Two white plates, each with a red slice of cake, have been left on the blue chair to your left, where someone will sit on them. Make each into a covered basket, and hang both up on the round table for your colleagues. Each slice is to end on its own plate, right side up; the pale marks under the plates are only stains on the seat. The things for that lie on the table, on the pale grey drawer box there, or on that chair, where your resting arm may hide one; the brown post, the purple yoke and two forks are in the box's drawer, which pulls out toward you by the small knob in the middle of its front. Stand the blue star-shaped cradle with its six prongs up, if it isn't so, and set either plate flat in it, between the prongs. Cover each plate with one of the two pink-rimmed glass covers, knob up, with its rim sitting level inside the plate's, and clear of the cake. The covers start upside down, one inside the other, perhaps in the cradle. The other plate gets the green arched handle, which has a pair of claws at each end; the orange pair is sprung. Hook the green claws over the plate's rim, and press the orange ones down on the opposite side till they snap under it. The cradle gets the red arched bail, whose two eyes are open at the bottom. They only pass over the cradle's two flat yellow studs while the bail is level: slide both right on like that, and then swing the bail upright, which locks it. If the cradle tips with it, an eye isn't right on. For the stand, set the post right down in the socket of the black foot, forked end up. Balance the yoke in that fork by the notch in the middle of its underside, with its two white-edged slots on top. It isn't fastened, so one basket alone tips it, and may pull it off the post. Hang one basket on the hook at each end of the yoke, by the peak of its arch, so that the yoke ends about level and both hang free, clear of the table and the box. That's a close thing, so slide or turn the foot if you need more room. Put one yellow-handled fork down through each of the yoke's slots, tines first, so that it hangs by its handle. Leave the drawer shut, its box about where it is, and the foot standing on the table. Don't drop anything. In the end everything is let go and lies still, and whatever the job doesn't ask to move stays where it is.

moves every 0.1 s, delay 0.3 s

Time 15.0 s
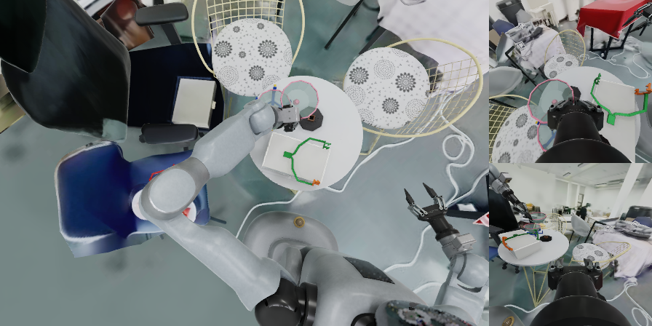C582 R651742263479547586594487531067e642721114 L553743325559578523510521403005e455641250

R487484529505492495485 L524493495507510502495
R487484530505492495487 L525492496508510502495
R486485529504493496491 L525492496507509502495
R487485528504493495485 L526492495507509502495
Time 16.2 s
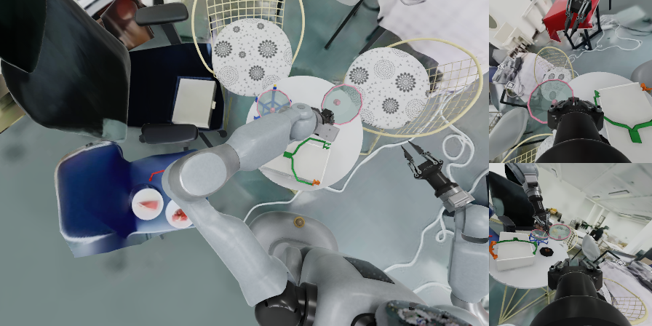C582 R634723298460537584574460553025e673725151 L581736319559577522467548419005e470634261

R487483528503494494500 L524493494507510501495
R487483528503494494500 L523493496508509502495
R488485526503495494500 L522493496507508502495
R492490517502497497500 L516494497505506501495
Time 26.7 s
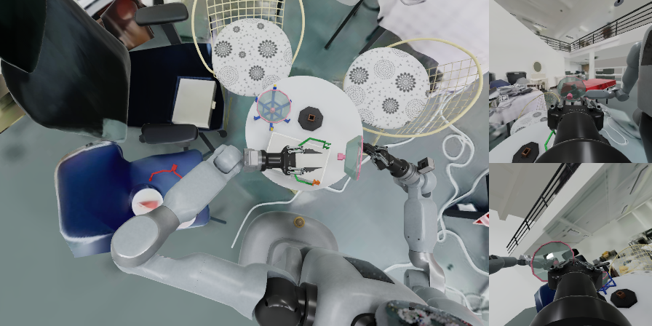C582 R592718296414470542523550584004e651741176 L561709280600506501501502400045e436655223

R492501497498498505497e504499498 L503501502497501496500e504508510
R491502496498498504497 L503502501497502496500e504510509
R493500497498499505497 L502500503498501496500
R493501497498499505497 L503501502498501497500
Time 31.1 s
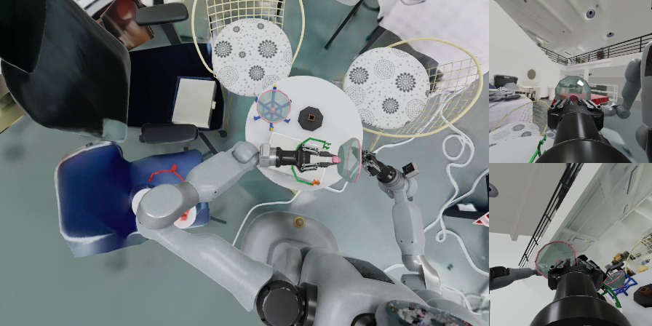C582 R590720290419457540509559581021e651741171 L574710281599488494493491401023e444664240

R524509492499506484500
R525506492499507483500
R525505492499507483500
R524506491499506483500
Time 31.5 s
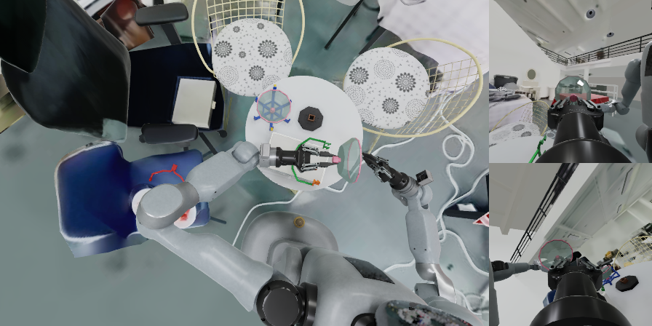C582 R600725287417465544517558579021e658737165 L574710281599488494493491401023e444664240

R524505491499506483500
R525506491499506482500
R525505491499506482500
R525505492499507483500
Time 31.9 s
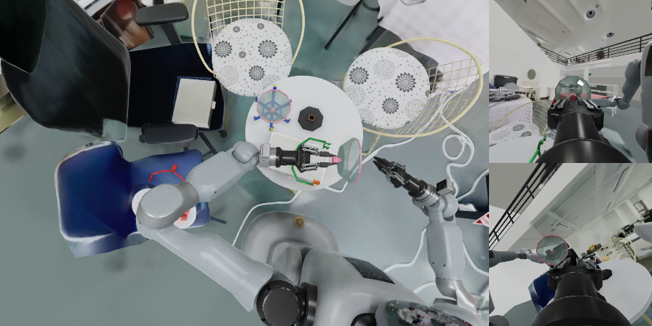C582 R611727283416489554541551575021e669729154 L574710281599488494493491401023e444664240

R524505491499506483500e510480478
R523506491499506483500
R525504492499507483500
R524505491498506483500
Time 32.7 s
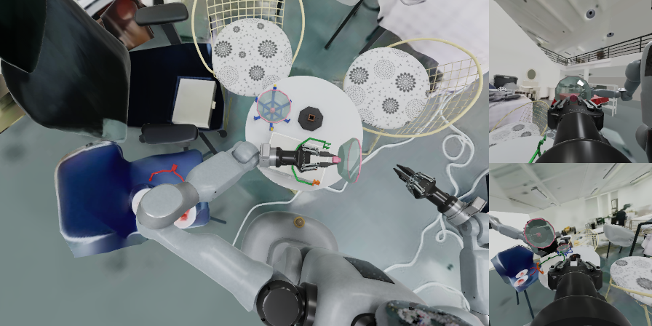C582 R632732277433530568574523563021e680711137 L574710281599488494493491401023e444664240

R516503495499504489500e509479490
R508502497499502494500
R507502497499502495500
R510502498499502494500
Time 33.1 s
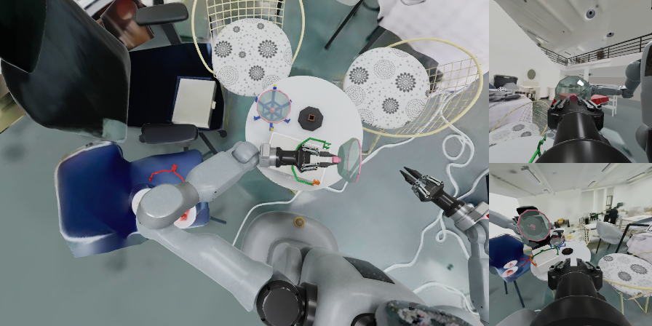C582 R637733276441539570579514559021e682706133 L574710281599488494493491401023e444664240

R508502498499502494500e506487497
R508502498499502495500e507486497
R506502497499501496500
R507501499500501496500
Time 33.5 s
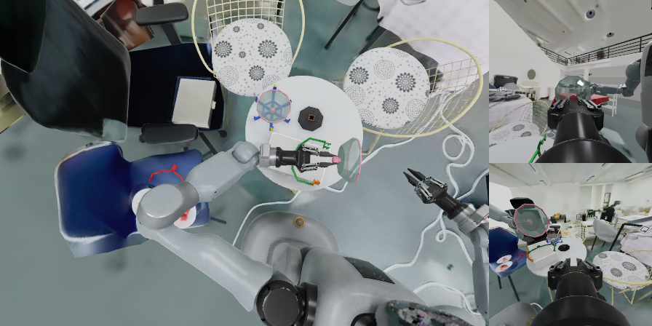C582 R641734275447546572582507556021e683701131 L574710281599488494493491401023e444664240

R507502499500502496500
R506502499499502496500e505488498
R503501499e506488499
hold
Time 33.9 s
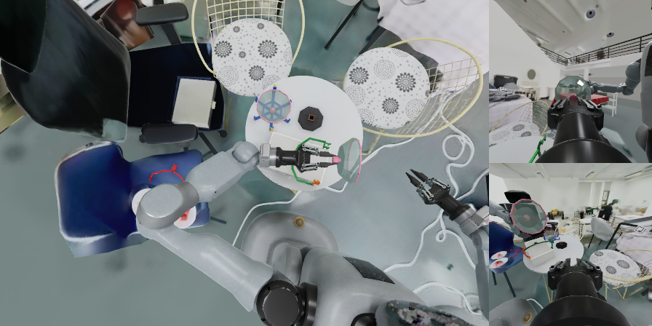C582 R643734274451549572584503555021e685698129 L574710281599488494493491401023e444664240

hold
hold
hold
hold
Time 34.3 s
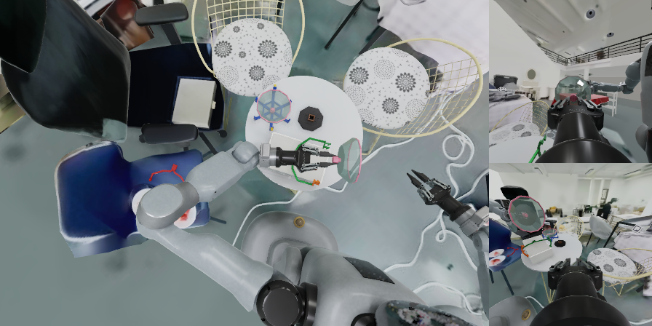C582 R644735273453551572584501554021e686695129 L574710281599488494493491401023e444664240

hold
L491505501500499502490e496499494
L469518504498497507490e487496479
L438535506496494513490e477493458
L414546504493491517490e473493442
L403549496489489517490e474494432
L403546485487488514490e480497429
L413540476486489511490e487499433
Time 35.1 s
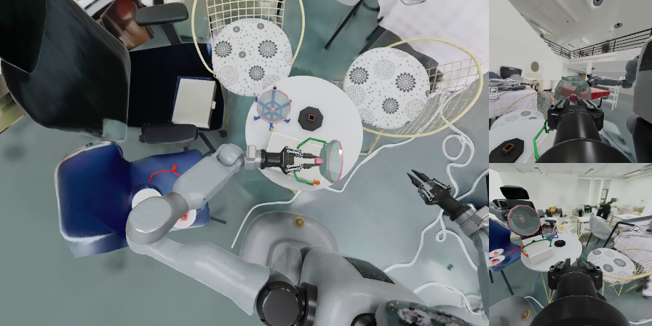C582 R644735274453551572584501554021e686695129 L557720281600501498498485401023e438662228

L432529475488490508490e493500443
L460517482492493504490e497502464
L484507492497497502490e499500485
L497501500
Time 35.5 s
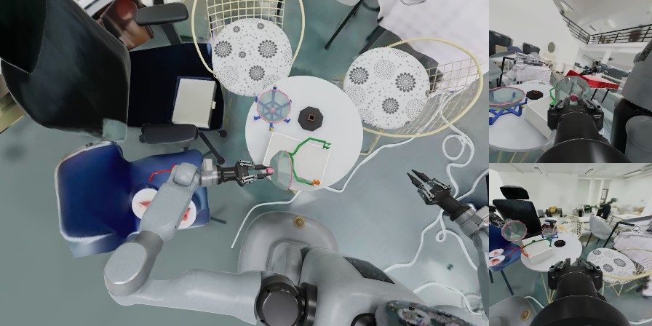C582 R644735274454551572584501554021e686695129 L520738273597521511517469407023e431661202

hold
hold
hold
L489507499499499502490e500501495
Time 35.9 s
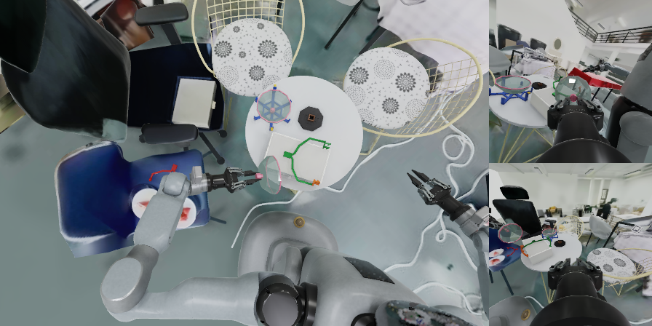C582 R644735274454551572584501554021e686695129 L513741270596524513522465409023e430661194

L469519496496496506490e500502487
L463523495494495507490e500502485
L479513498497497503490e500502492
L495502501
hold
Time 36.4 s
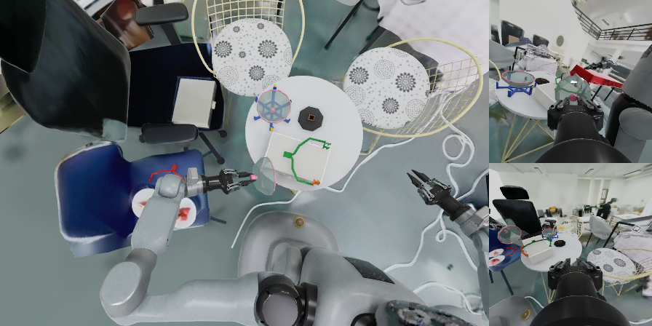C582 R644735274454551572584501554021e686695129 L506745268594530515526463411023e430662192

hold
hold
L494505502499499502490e500501498
L480518506497496506490e500504497
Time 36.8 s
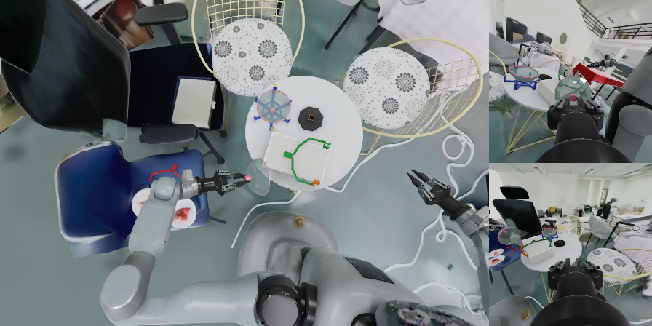C582 R644735274454551572584501554021e686695129 L503747268594531516528462412023e430662190

L459535511495492511490e500507495
L437551513492488516490e501511495
L417563512490485520490e501514496
L401570506488483523490e501517497
L388573497485481525490e502519498
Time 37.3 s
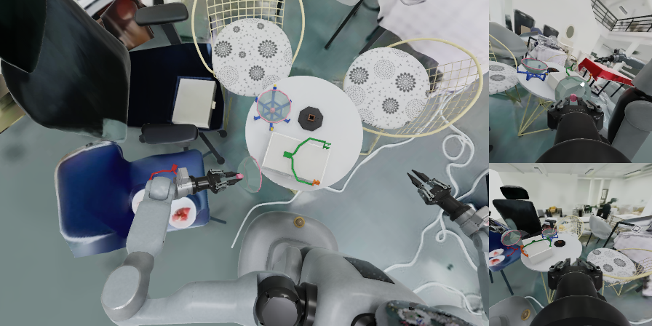C582 R644735274454551572584501554021e686695129 L492757271588543521539461416023e430665189

L380571485483480526490e503521500
L377567473482480526490e503522502
L380559463482480526490e504522505
L388548455482481525490e504521506
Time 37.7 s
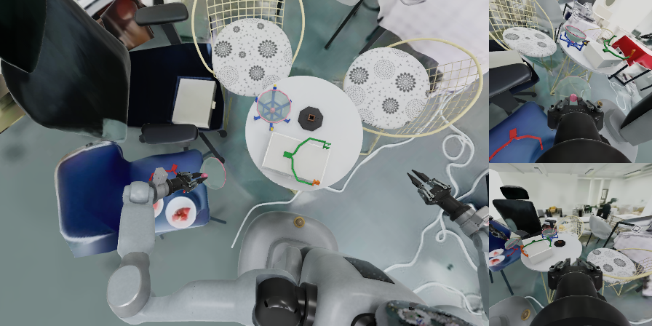C582 R644735274454551572584501554021e686695129 L451786272562574527570465437023e431672189

L401536451483483522490e504520508
L415525452484486520490e504517510
L430516456486489517490e504514510
L450508467490492512490e503510508
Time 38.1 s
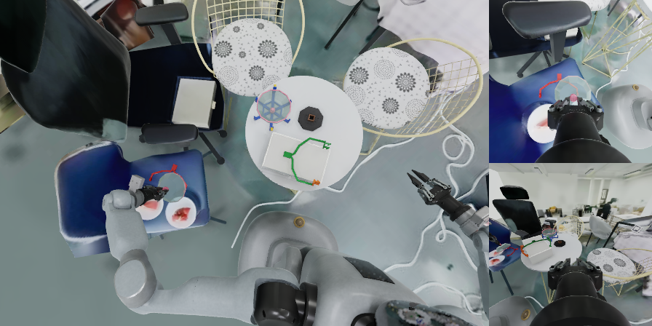C582 R644735274454551572584501554021e686695129 L404808257523596516593483466023e432681191

L470504479494495507490e502506504
L488501491498498503490e501502501
L496500497
L499500498
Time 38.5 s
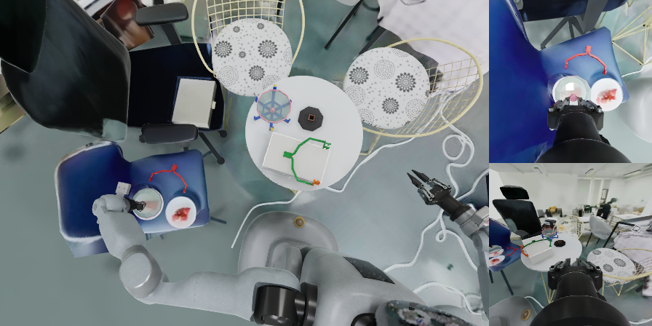C582 R644735274454551572584501554021e686695129 L379814241502600501598499482023e434686194

hold
hold
L499505500
L499509500
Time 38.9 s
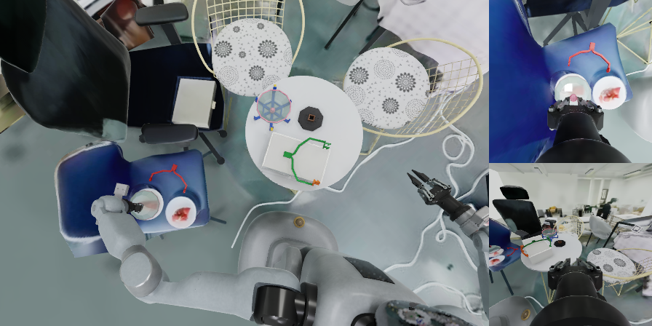C582 R644735274454551572584501554021e686695129 L377814240500600500599500483023e434687195

L500510498
L499508497
L499506498
L499506498
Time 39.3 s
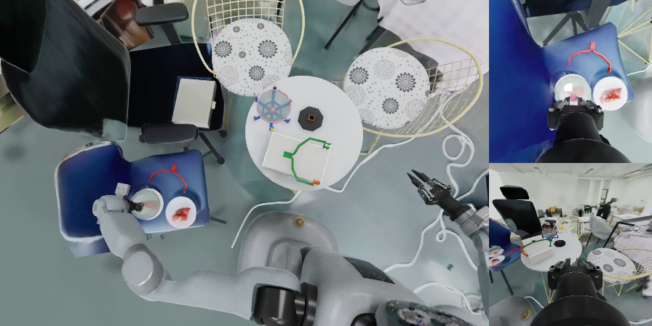C582 R644735274454551572584501554021e686695129 L377816240500600500598500483023e435689195

L499507498
L499506498
L499503498
hold
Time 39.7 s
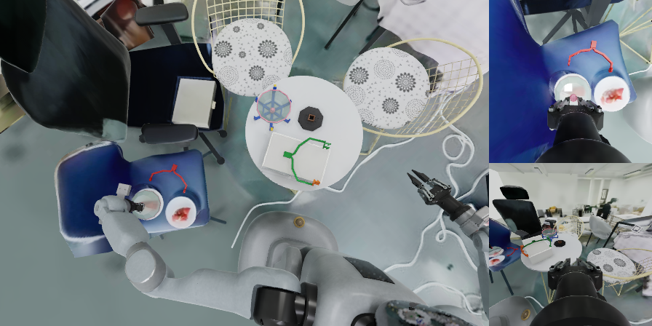C582 R644735274454551572584501554021e686695129 L377819240500600500598500483023e436692196

hold
hold
hold
hold
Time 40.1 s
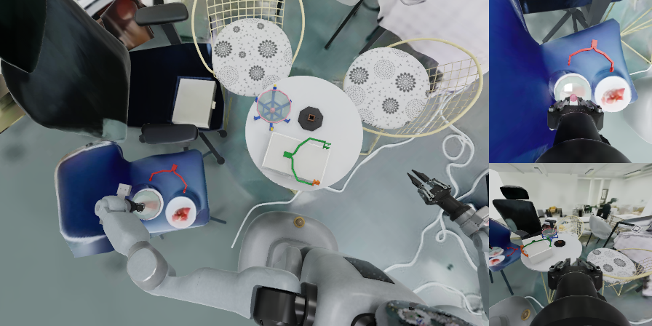C582 R644735274454551572584501554021e686695129 L377820240500600500599500483023e436693197

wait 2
L500504500
L500506500500500501490
L501507499
L501504500
L500504501
L498505500
L499505499
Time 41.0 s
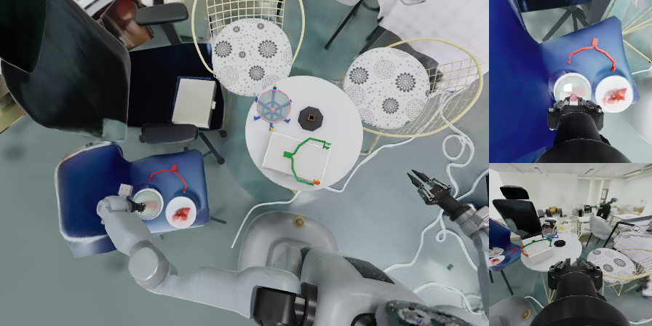C582 R644735274454551572584501554021e686695129 L377822240499600500598501483023e437695197

L500502498
hold
hold
L499499502
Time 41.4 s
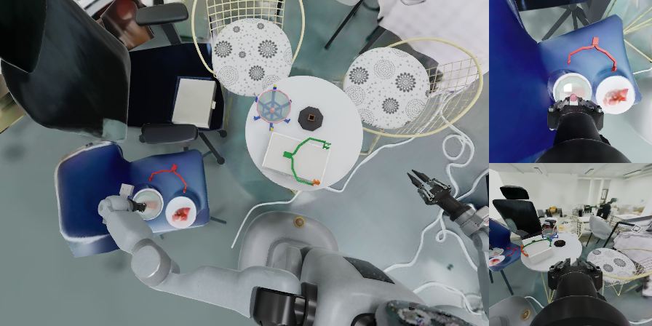C582 R644735274454551572584501554021e686695129 L377824240499600500598501483023e438697198

L499499501
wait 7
L498499502
L498499503
L499500502
hold
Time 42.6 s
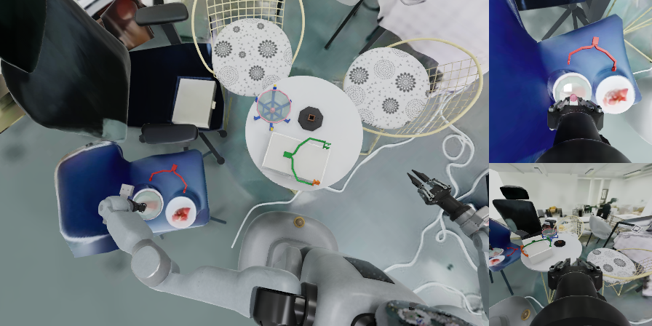C582 R644735274454551572584501554021e686695129 L377824240499600500598501483023e438697198

hold
L502501499
L502501499
hold
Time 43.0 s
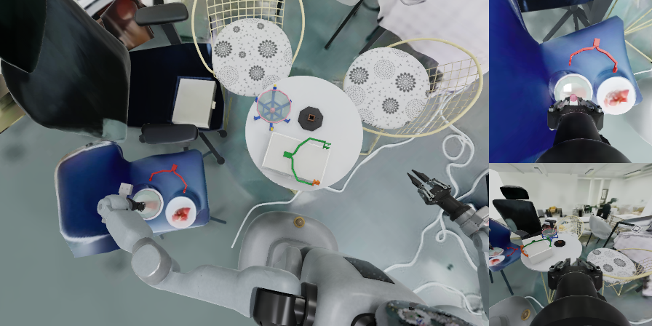C582 R644735274454551572584501554021e686695129 L376824241499600500599501483023e438697199

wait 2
L500500500500500500520
L500500500500500500520
L500485500500500500517
L500469500500500500506
L507458510500505500500
L519459518500509498500
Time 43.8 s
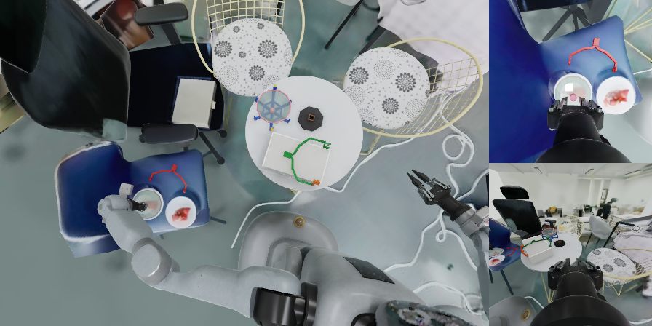C582 R644735274454551572584501554021e686695129 L377823240499600500599501483039e437695199

L529473522499513497500
L530485524499514497500
L530492521500512497500
L527491519500512497495
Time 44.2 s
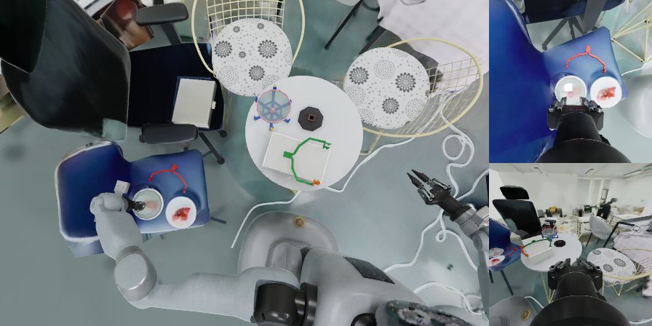C582 R644735274454551572584501554021e686695129 L380807244500600499597500476042e432678195

L529490521500513497495e499480516
L528490521499513498500e500481518
L527490520499513498500
L528490519500513497500
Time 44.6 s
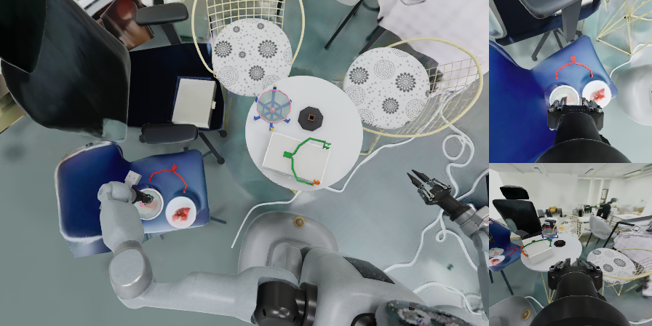C582 R644735274454551572584501554021e686695129 L392803252504600498591496459040e431671199

L528490519500512498500
L530489521500512498500
L531489521500513497500
L530489520500513498500
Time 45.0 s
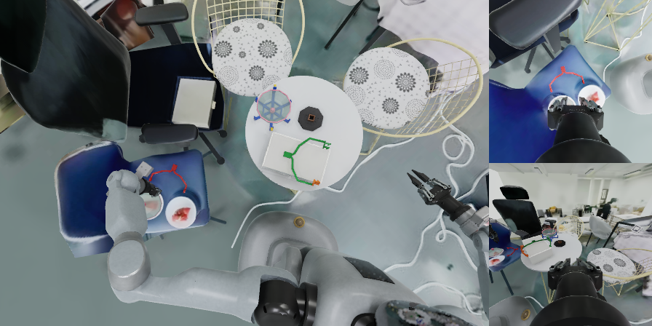C582 R644735274454551572584501554021e686695129 L402799260506600497582493444038e431664204

L529489519500512499494
L531489520500512498494e503488517
L530488522500513498495e505484523
L518493513500508499500
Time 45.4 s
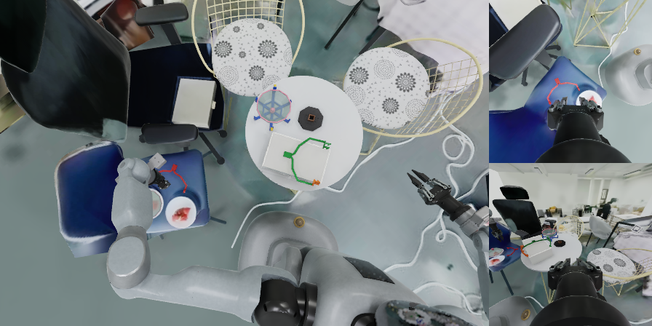C582 R644735274454551572584501554021e686695129 L414794268508600495571491430037e431662207

L517495510500507499500
L523493513499510499500
L529489520500513499500
L518493513501508500500e504494510
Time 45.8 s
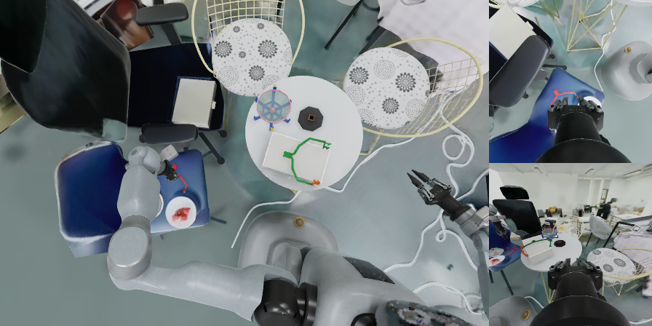C582 R644735274454551572584501554021e686695129 L423790276510599494560490421032e432658213

L518494510500507500500
L524492514500510499500
L531488521500513499500
L518493511500508499500
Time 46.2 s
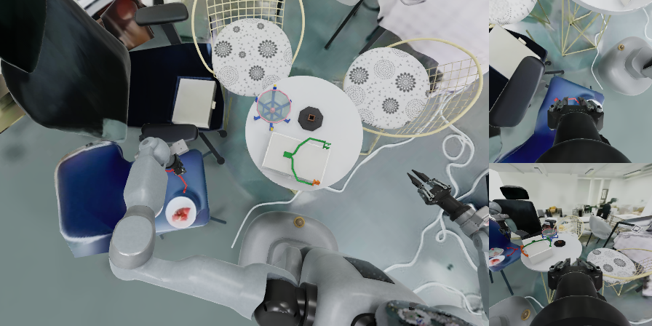C582 R644735274454551572584501554021e686695129 L433787281510599492548489413032e435653220

L518494510500508499494
L523493513500510500494
L531489520501512500500
L520493512501508500500
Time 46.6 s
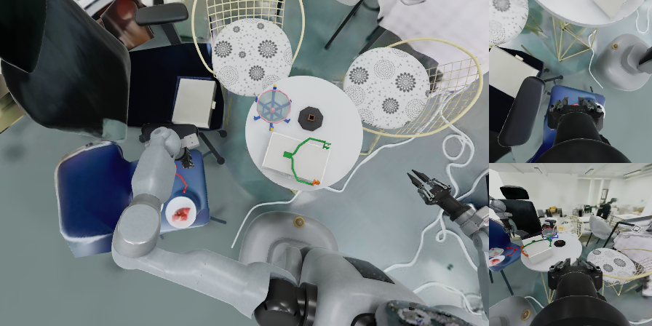C582 R644735274454551572584501554021e686695129 L442784287510599491535488407031e438649227

L518494510500508500500
L524492514500510500500
L531488520501512499500
L519493511501507499500
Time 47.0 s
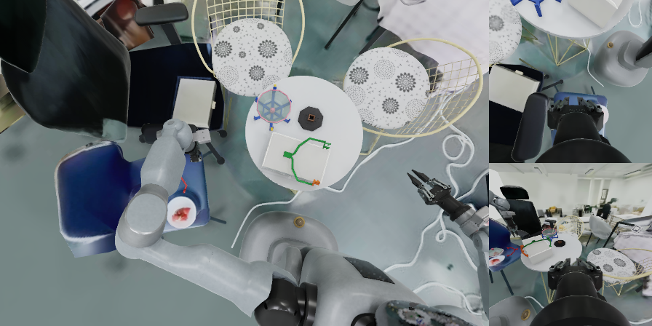C582 R644735274454551572584501554021e686695129 L451781293509599491523489403027e442646233

L517494509500507500500
L523492513501510501500
L531489519502513500500
L519493511501508500500
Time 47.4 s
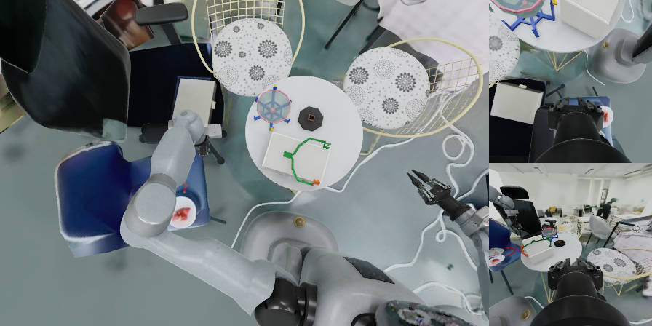C582 R644735274454551572584501554021e686695129 L461777299508599490510490401027e446643239

L518494511500507500500
L524492513500509500500
L530488519502512500500
L518493512501507501500
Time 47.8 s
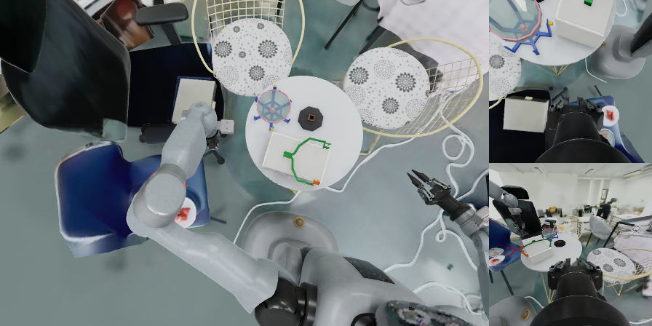C582 R644735274454551572584501554021e686695129 L470774305507599491497491400027e451641245

L518494509501507501500
L524492513501510500500
L531489518502512500500
L517493511502507501500
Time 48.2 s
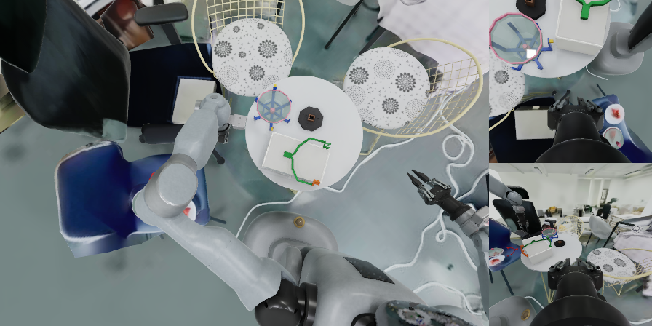C582 R644735274454551572584501554021e686695129 L480770311505600492484492402027e456638251

L517493510501507501500
L524492513501509501500
L532488519503512500500
L518493511502507500500
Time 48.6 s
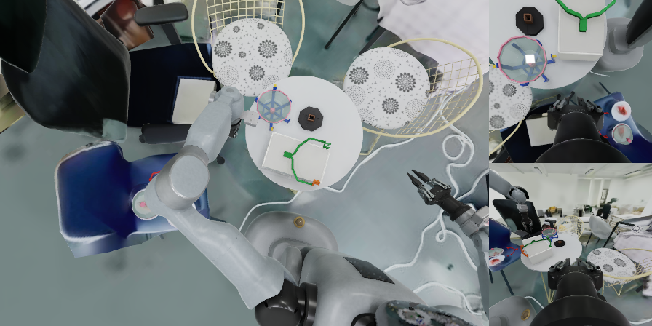C582 R644735274454551572584501554021e686695129 L489767316504600493471494404027e462636255

L517494511501506501500
L523493515502509501500
L530490518503511501500
L518493512502507501500
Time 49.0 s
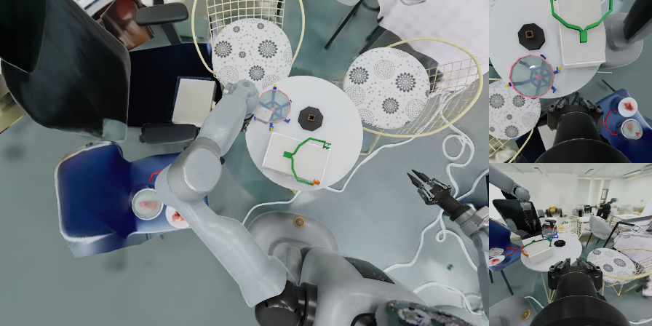C582 R644735274454551572584501554021e686695129 L499764321502600495460496409027e468634259

L514496509501505500500
L513496509501505500500
L514495509502505501500
L511496507502504501500
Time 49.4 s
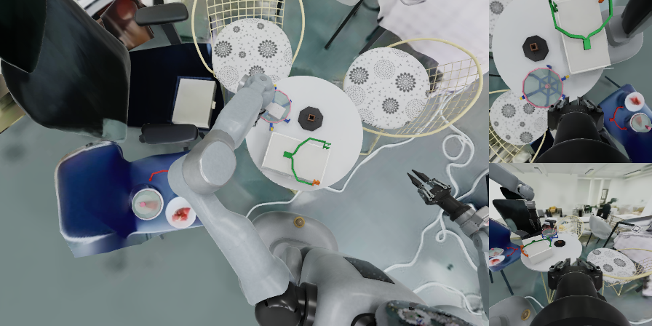C582 R644735274454551572584501554021e686695129 L509761326501600497449498414027e475633263

L509497506501503500500
L508497505501503500500
L505498505
L505499504501502501500
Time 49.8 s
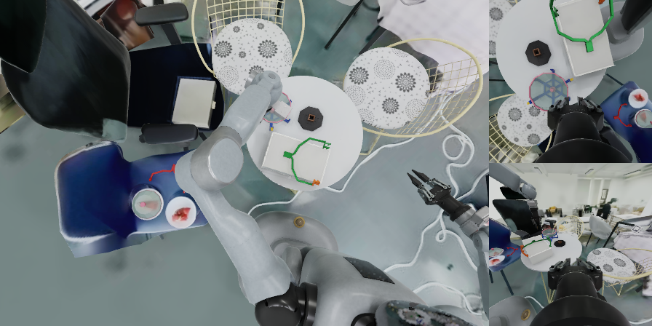C582 R644735274454551572584501554021e686695129 L514759329500600499444499417027e478633265

L505498504
L506498503500502500500
L504499504
L502499503
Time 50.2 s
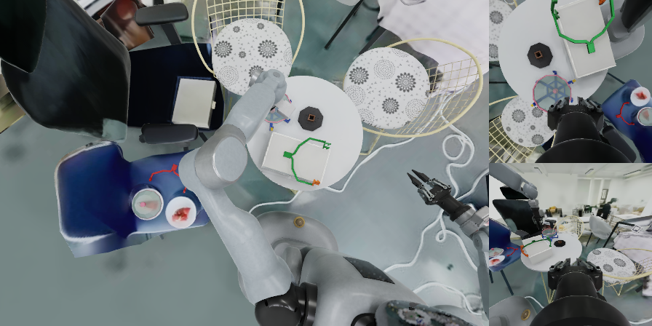C582 R644735274454551572584501554021e686695129 L517759330500600500441500419027e480632266

hold
hold
hold
L500512500
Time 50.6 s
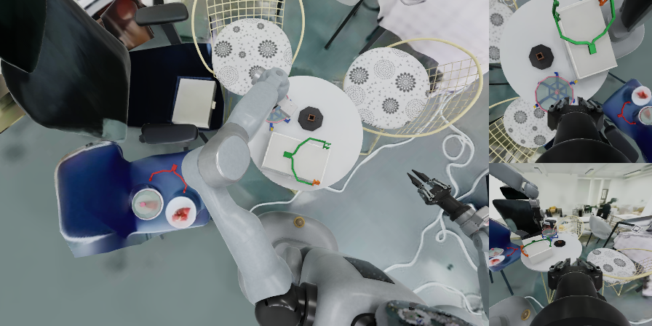C582 R644735274454551572584501554021e686695129 L518758331500600500440500420027e481633267

L500525500501499500500
L499525498
L498518499
L498508502501499501473
L499503501500499501473
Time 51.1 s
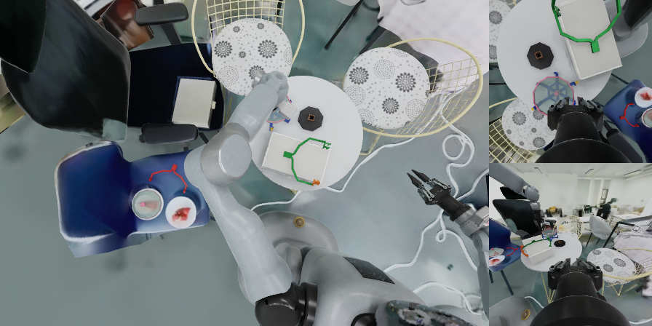C582 R644735274454551572584501554021e686695129 L519764331500600500441500419027e482635268

L500500501500500500484
hold
hold
hold
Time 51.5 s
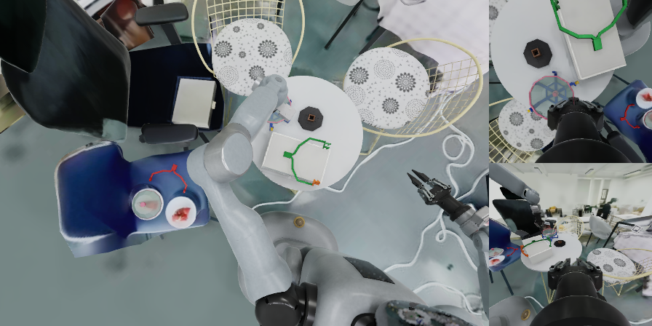C582 R644735274454551572584501554021e686695129 L518768331499600501441500419004e483637269

L499490500
L499480500
L500464501
L500456500
L501472501
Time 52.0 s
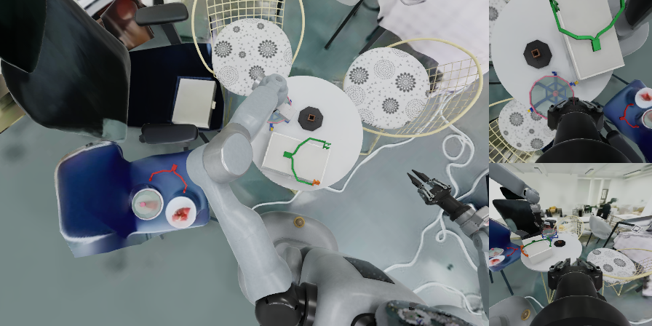C582 R644735274454551572584501554021e686695129 L518765331499600500441500419004e482636268

L501492500
L499501497
hold
hold
